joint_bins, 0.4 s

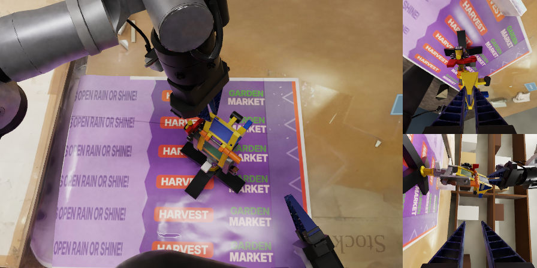R joints -28 -71 98 -111 110 71 -38, 290 -155 193, 75 66 6, -12 4 99, 32. L joints -99 47 -71 -78 108 84 -29, 408 33 271, -6 -18 -98, 89 -46 3, 17. Camera 153 -4 862, 34 7 -94, 21 -98 0

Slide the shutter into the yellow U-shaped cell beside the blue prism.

129 128 127 128 129 128 128 80 129 133 128 120 127 124 112 0
